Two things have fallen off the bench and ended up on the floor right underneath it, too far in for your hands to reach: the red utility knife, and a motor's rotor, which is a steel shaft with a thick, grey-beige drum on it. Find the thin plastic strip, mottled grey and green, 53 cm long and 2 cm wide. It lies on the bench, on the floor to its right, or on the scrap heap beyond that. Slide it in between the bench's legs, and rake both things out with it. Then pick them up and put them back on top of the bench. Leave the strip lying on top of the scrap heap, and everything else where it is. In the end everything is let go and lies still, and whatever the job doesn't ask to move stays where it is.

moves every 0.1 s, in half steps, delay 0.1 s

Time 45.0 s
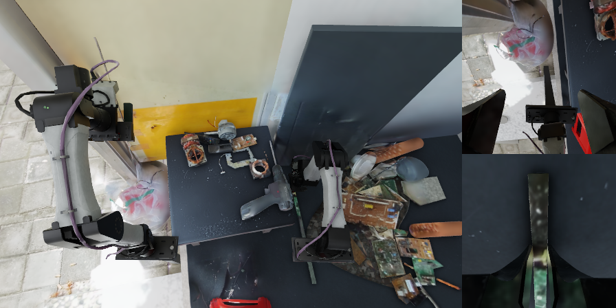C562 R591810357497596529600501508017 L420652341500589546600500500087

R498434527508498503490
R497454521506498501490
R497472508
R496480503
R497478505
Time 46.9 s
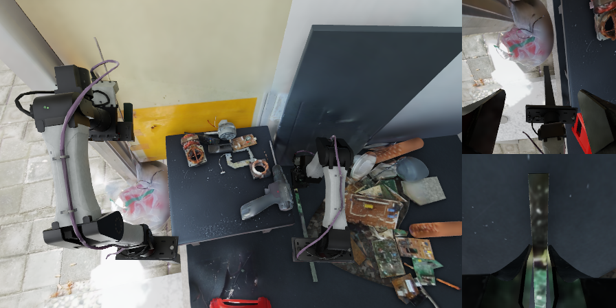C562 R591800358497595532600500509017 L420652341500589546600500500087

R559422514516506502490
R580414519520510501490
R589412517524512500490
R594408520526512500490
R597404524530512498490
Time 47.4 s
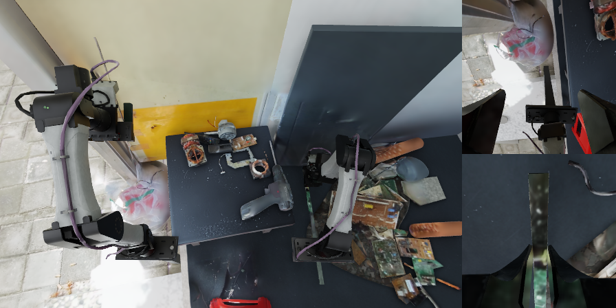C562 R606783358499592540600501500017 L420652341500589546600500500087

R597402530532512497490
R599402530532510497490
R599402528530510498490
R598404522528512498490
R591410515524514498490
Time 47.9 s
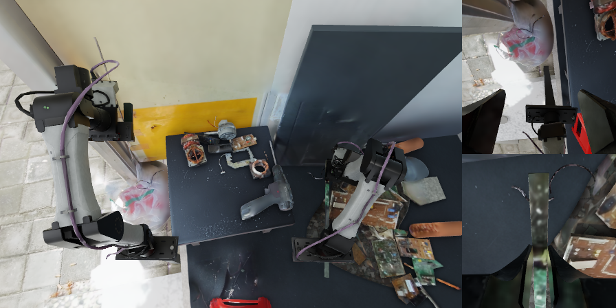C562 R627763363507582556599500487017 L420652341500589546600500500087

R587416511522516499490
R585422514522522499490
R588424519522528497490
R591424527523536495490
R596422534525544492490
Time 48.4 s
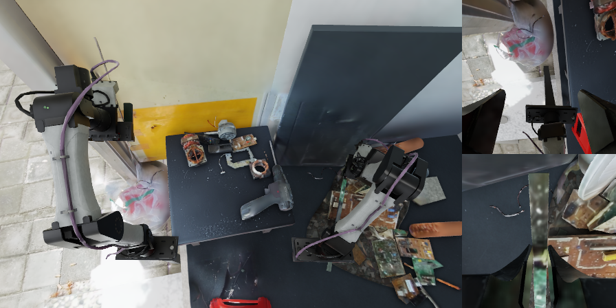C562 R641750362517576562596501473017 L420652341500589546600500500087

R602426533523552491490
R606428531523558491490
R601436527521562489490
R594442522517564489490
R580452519515566492490
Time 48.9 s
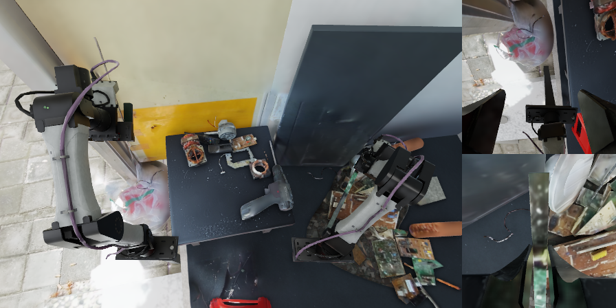C562 R654742366536571560585501447017 L420652341500589546600500500087

R567460518513566492490
R552476512507568495490
R536490513506568497490
R524506509502566500490
R516524500500566502490
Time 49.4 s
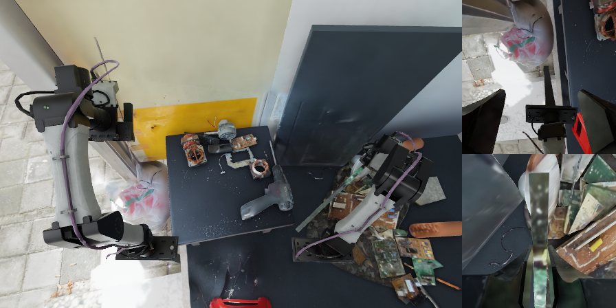C562 R660737368556569546562502421017 L420652341500589546600500500087

R497546492495560505490
R482556488495556507490
R466562489495546509490
R458564490495540509490
R467554493497532507490
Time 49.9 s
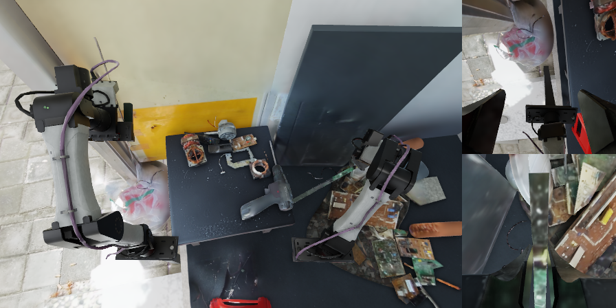C562 R652746367560576527540501408017 L420652341500589546600500500087

R463554493499528504490
R459556496499524504490
R451562495499522504490
R444570490495522507490
R441574484495522509490
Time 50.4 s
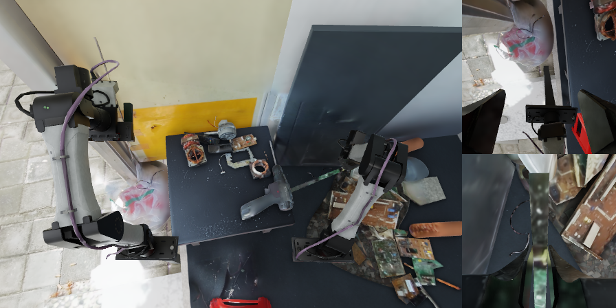C562 R640754367556580521532502405017 L420652341500589546600500500087

R442574480495522509490
R442572480495520509490
R438574479493520507490
R438574477493518507490
R436574477493516507490
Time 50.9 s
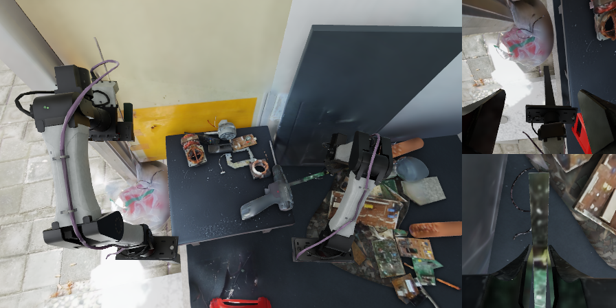C562 R625765366551584516526502404017 L420652341500589546600500500087

R438570479495516507490
R441568481495514507490
R436568479495512507490
R432568480495512507490
R435566481497510507490
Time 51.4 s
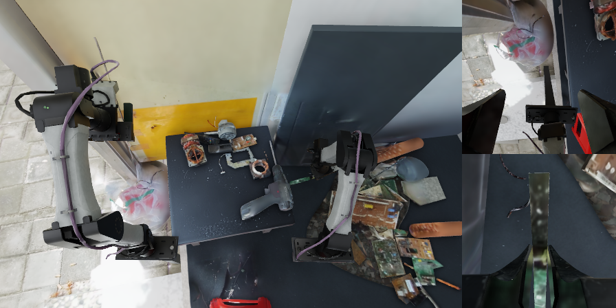C562 R611775363548587512523501403017 L420652341500589546600500500087

R433566484497510508490
R435564485497508508490
R438560489499508508490
R458548490499508506490
R464544489499508504490
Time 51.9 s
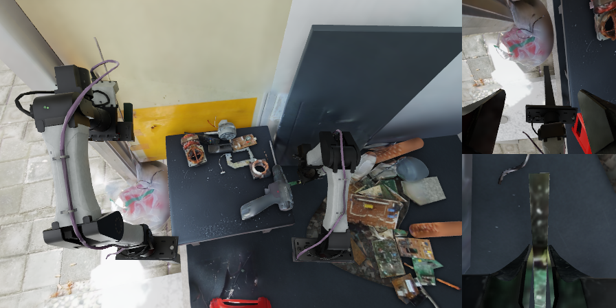C562 R597783360544589511524500403017 L420652341500589546600500500087

R471542492499508504490
R472542490499508504490
R472542488497506505490
R478538487496506503490
R482536490498506502490
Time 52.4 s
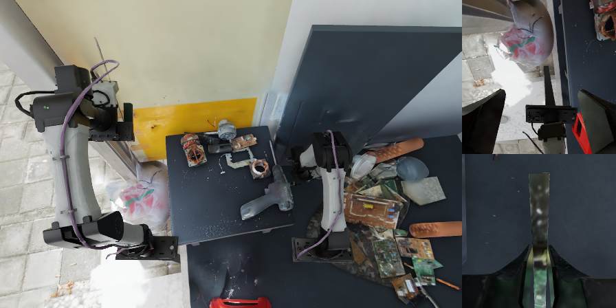C562 R592787360542590511523502403017 L420652341500589546600500500087

R484534488496506503490
R484534488496504501490
R486534488
R488532488496504501490
R494528487496506501490
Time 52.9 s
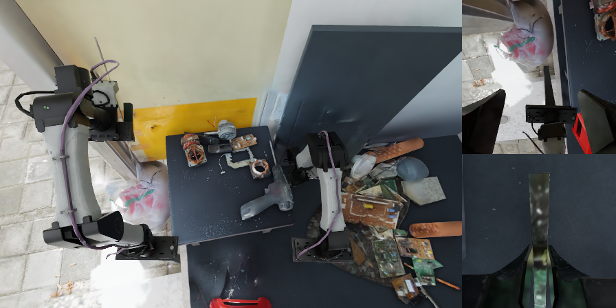C562 R589789360541591511523502403017 L420652341500589546600500500087

R498526488496506501490
R500524488496506501490
R500526488496504501490
R502524488496504501490
R502524488496504501490
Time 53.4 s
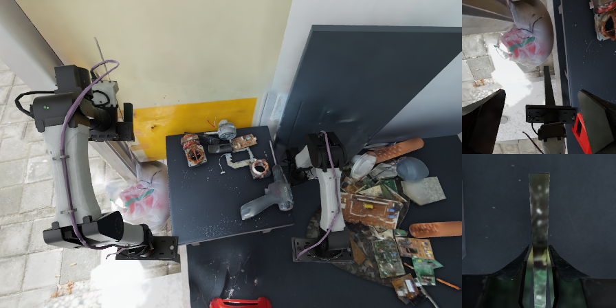C562 R588789360541591511522502402017 L420652341500589546600500500087

R502520490
R501512496
R500504500
hold
hold
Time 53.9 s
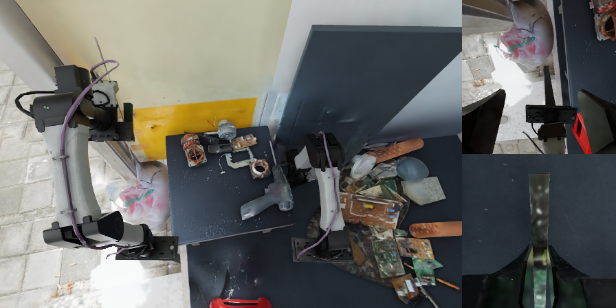C562 R588792358541591509520501402017 L420652341500589546600500500087

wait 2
R504508497513500504490
R506516497525502508490
R505522495536502511490
R507522507542502512490
R506522525540502508490
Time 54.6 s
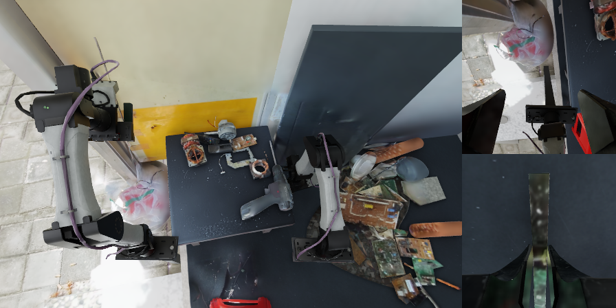C562 R589796352537591515519509402017 L420652341500589546600500500087

R504520538533500505490
R500518542527498504490
R501518534519498503490
R502520530514498502490
R504520530512498500490
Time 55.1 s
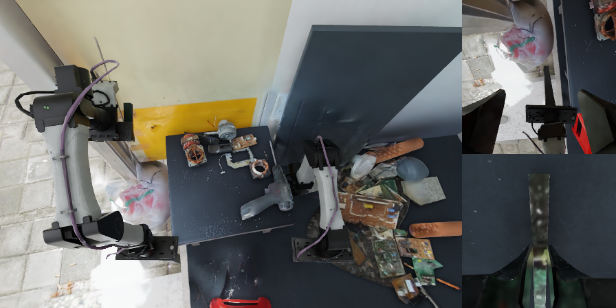C562 R589802353535591524518519403017 L420652341500589546600500500087

R504522528512498500490
R505522521510498499490
R505524519510498499490
R509522519510500497490
R505516519509492495490
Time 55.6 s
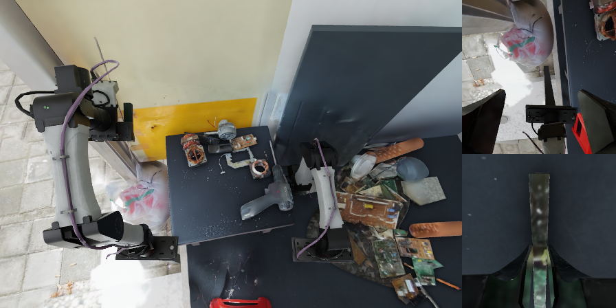C562 R588808355533591525518520404017 L420652341500589546600500500087

R501508522509486495490
R495500523509478495490
R491496524509468493490
R487496522507464493490
R483496521507462493490
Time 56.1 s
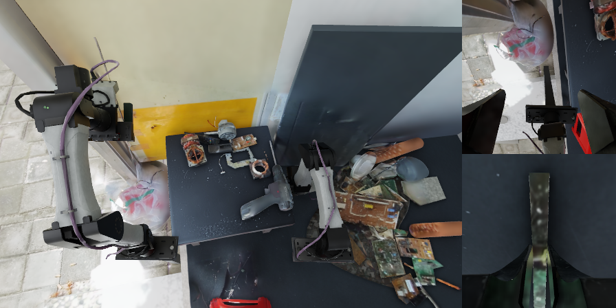C562 R587810357531590530525523406017 L420652341500589546600500500087

R478496517507458493490
R476498516505456493490
R476496516505456493490
R476496516505456493490
R474496518507456495490
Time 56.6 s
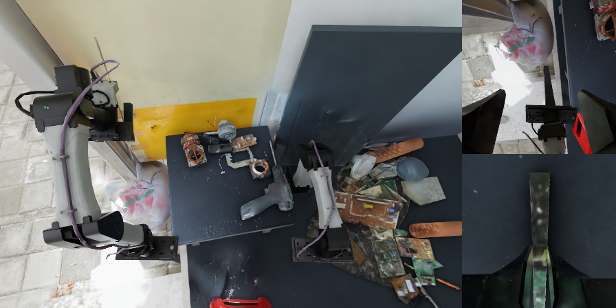C562 R583810358525590536544522413017 L420652341500589546600500500087

R472496518507456495490
R472496518508456497490
R471494521510456497490
R471494522510456497490
R469494525510456497490
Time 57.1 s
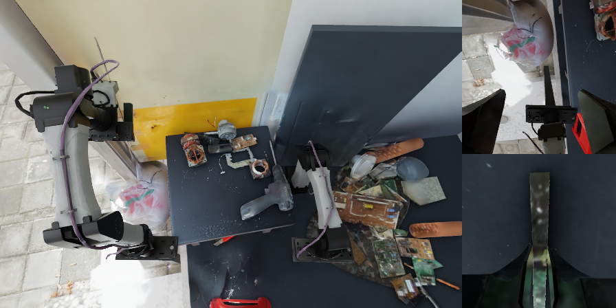C562 R579810359517590540562522424017 L420652341500589546600500500087

R469494525510456497490
R469494525510456497490
R477494522510466497490
R479494521510468499490
R479494521510468499490
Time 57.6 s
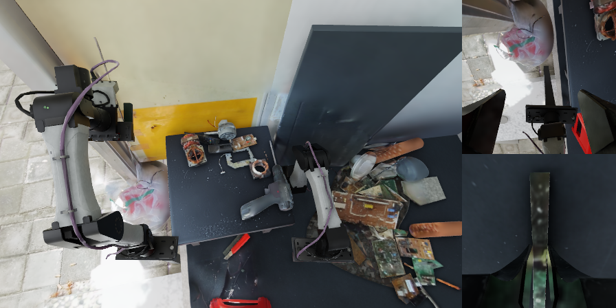C562 R575810360510590543574522437017 L420652341500589546600500500087

R479492521510470499490
R477492524512468498490
R475492524512466498490
R477492524512468498490
R481492521512476498490
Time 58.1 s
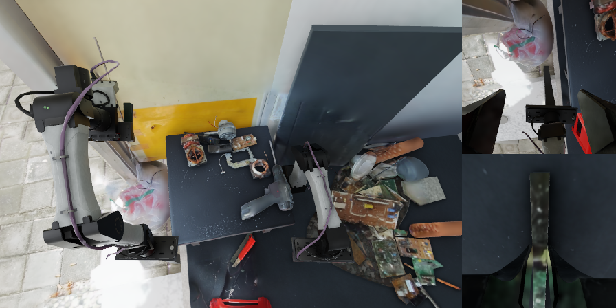C562 R572811361504590544582522448017 L420652341500589546600500500087

R487492520510482499490
R489492520510486499490
R491492520510488499490
R492492517510490499490
R494492517510492499490
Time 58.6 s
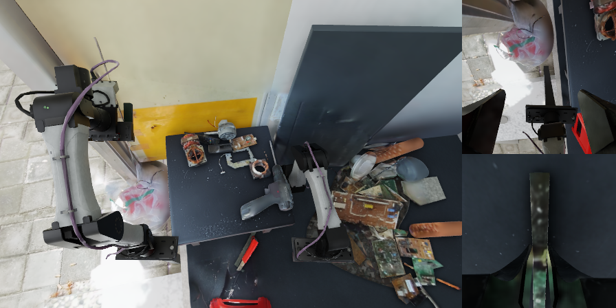C562 R570810361501589545585523453017 L420652341500589546600500500087

R496494515508494499490
R502496512506496497490
R503498508
R503498506
R503498504
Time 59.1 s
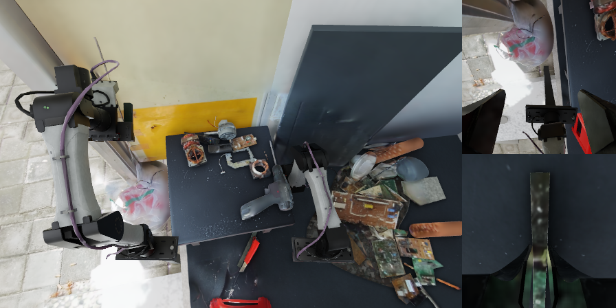C562 R570810363499588547586524456017 L420652341500589546600500500087

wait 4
R504500501
R504500501
hold
hold
hold
R527496492499518496490
R552492482497534492490
R571482473495548491490
R577470476493556493490
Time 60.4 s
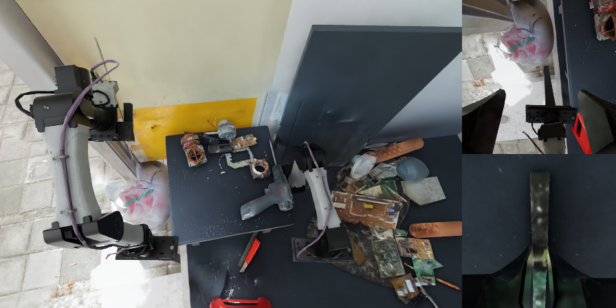C562 R574810360507589546584519450017 L420652341500589546600500500087

R579448486493562495490
R574430495493562497490
R564428495492560499490
R558436485488560500490
R545458475484558500490
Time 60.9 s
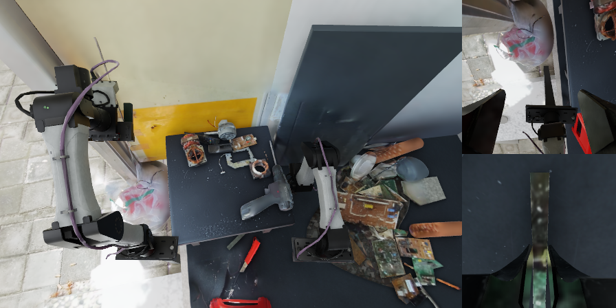C562 R588800361527587541564516425017 L420652341500589546600500500087

R533472467480556503490
R524484468482554505490
R519484481484554504490
R517480493488556504490
R516476496490556503490
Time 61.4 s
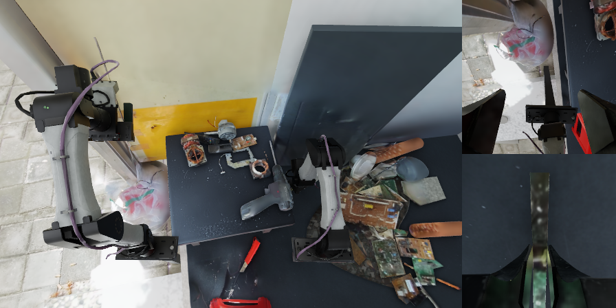C562 R592799359537589527542510410017 L420652341500589546600500500087

R517476491490556503490
R516476487488556504490
R516476487488556504490
R516476487488556502490
R518478483488554502490
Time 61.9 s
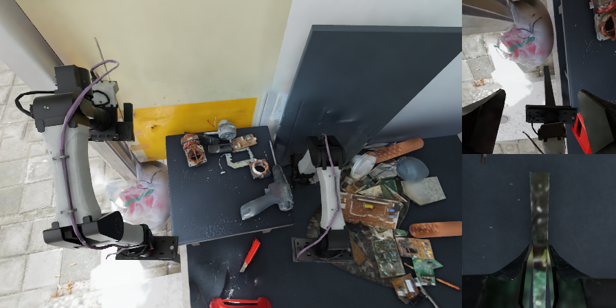C562 R594798361542589515516509402017 L420652341500589546600500500087

R517482479486552502490
R516500471486542502490
R511516466486530500490
R510534458484520500490
R509548448482516501490
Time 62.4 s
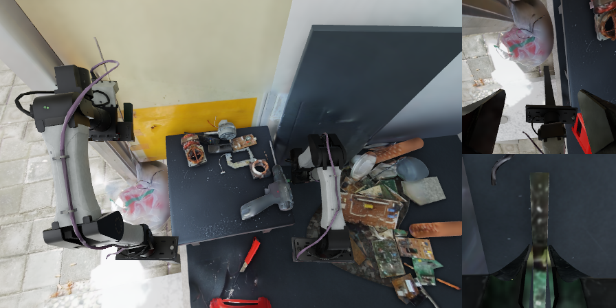C562 R596798366545589510499512401017 L420652341500589546600500500087

R506550447480514501490
R505544455484512500490
R507528448486508500490
R506516434488504500490
R509508424488500502490
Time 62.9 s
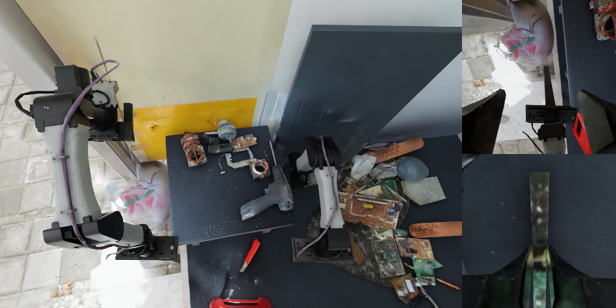C562 R596806361546589506498508400017 L420652341500589546600500500087

R508504418490496501490
R510498428492492501490
R508494434494490501490
R509490440494488501490
R508488442494486501490
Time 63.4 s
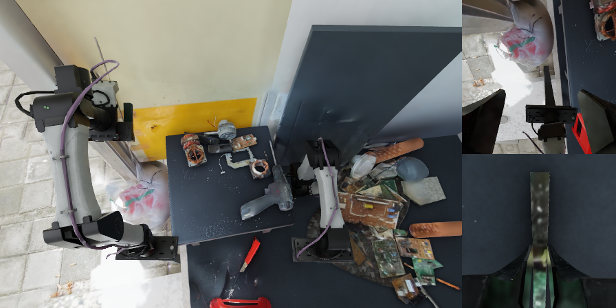C562 R597808347546589507503506400017 L420652341500589546600500500087

R507486450496484503490
R504486457498484502490
R502486461498482502490
R501488464499482504490
R499490464499482504490
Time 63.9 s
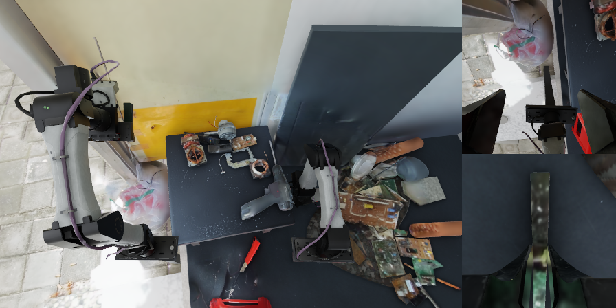C562 R598807339546588512514506401017 L420652341500589546600500500087

R496492462499482504490
R489494469497478505490
R482498476497474507490
R474504486495468507490
R470506488493464507490
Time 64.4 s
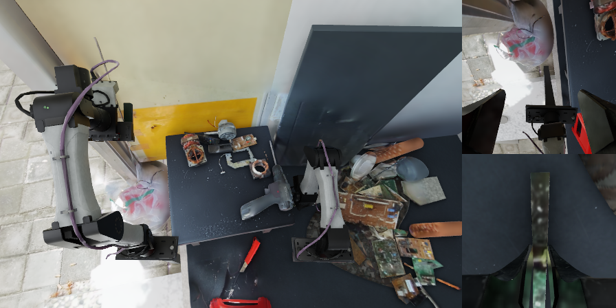C562 R598805339545587522527510404017 L420652341500589546600500500087

R456510492491460507490
R450510493489456510490
R447512496489456510490
R447512500489458510490
R451512499492464511490
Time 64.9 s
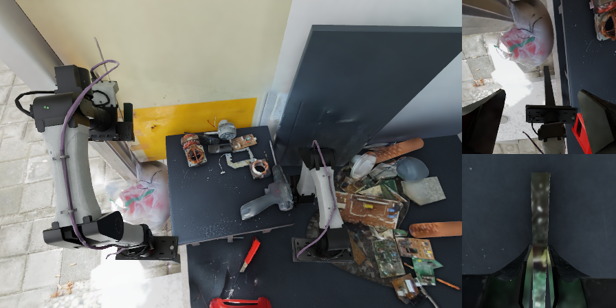C562 R591805343538586533549511413017 L420652341500589546600500500087

R463512493492474511490
R467512493492480511490
R468510491494484511490
R467510493494484511490
R469510493494484511490
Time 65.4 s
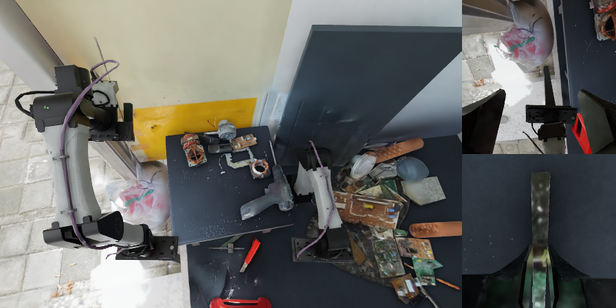C562 R587805346533586538559513420017 L420652341500589546600500500087

R470510490492484511490
R470510488491482509490
R472512486491484509490
R475512481491486509490
R481512479489490508490
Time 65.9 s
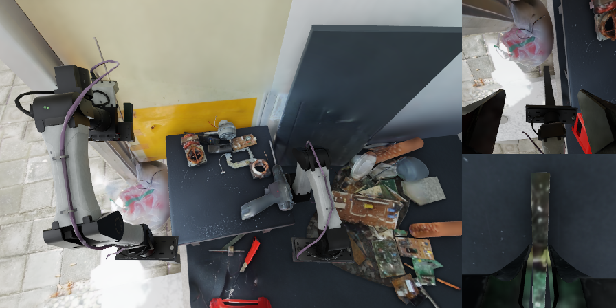C562 R584806349529586542564515425017 L420652341500589546600500500087

R484510476489492508490
R486510476489494508490
R486510476489496508490
R486510476489496508490
R486510476489496508490
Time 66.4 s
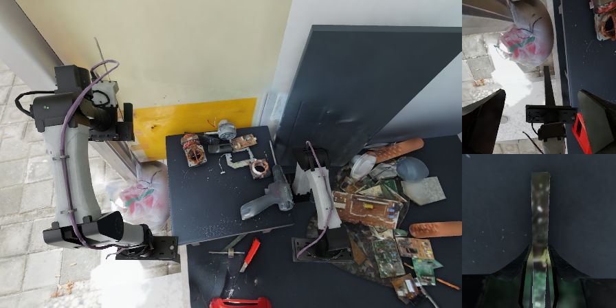C562 R584806349528586542565515425017 L420652341500589546600500500087

R489508477491496505490
R491508481493496505490
R497506482492498503490
R502504488
R505502493
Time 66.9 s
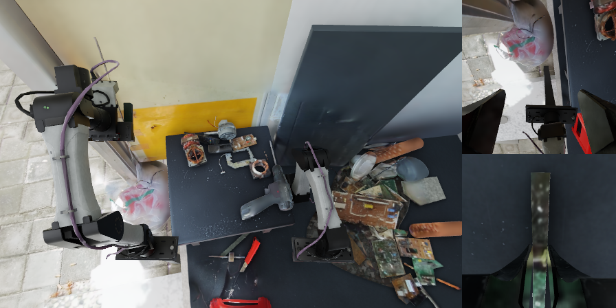C562 R582807347524589540567515427017 L420652341500589546600500500087

R506500499
R504498501
R504498501
R503498504
R501498504
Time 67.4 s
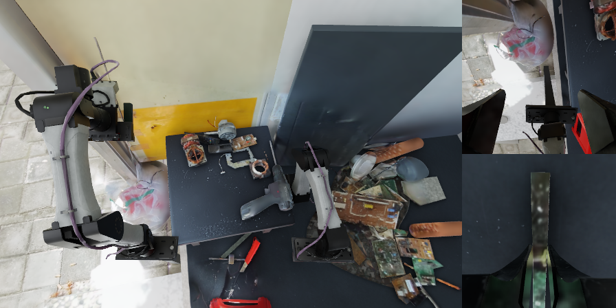C562 R582807346524589539567514427017 L420652341500589546600500500087

R501498504
hold
R501498504
R501498504
R501498504
R529490508501516496490
R559484514499532490490
R557482514501530490490
R573452528502532484490
R580420549507532479490
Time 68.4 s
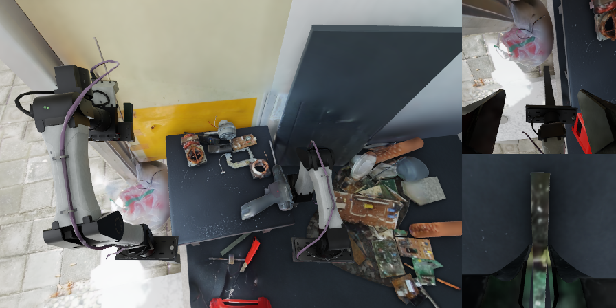C562 R588807343530590531559508420017 L420652341500589546600500500087

R596388565510532474490
R608374559507532469490
R612382532502530469490
R615392509495528468490
R621404486492528473490
